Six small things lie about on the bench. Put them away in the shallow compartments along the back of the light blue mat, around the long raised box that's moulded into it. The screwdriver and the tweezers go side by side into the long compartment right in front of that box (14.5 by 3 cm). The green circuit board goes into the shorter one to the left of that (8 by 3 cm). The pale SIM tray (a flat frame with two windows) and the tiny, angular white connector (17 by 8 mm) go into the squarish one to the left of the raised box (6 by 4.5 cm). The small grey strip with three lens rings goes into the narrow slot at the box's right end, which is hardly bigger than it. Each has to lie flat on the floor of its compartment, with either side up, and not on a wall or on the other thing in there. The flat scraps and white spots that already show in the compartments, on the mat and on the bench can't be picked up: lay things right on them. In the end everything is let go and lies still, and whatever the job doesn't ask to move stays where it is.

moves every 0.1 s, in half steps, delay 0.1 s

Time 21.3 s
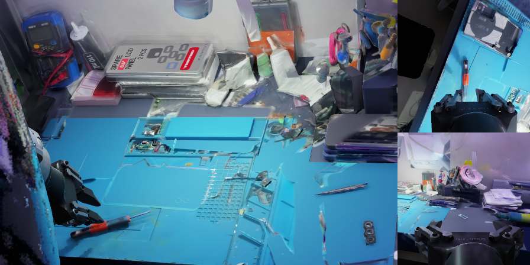C541 R541683378509526596600499491102e527659216 L415701436519590539482464592027e353651335

L503500495
Le509512495
Le510510497
hold
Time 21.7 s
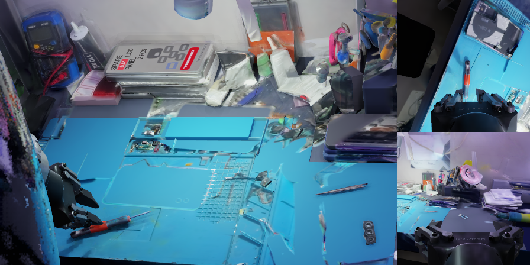C541 R541683378509526596600499491102e527659216 L415700436520590540481464591027e353652333

hold
hold
hold
L495506504
L491512507
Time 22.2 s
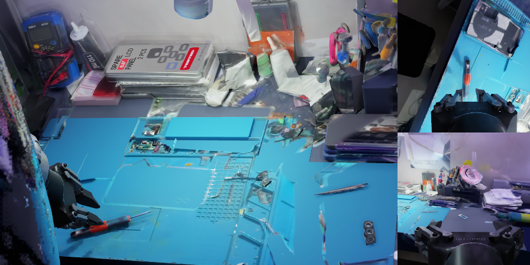C541 R541683378509526596600499491102e527659216 L415700436520590539482464591027e353652333

L488516510
L490518509
L495520504e515516494
L498518501e516518491
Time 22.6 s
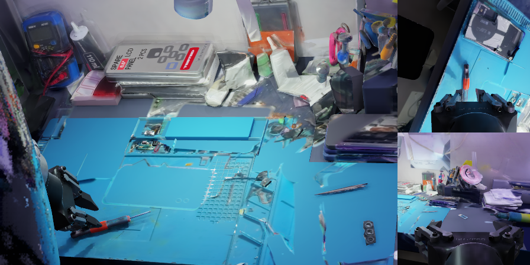C541 R541683378509526596600499491102e527659216 L413704437520590540482464591027e354653333

L499514498
L496512501
L497514503
L499512502
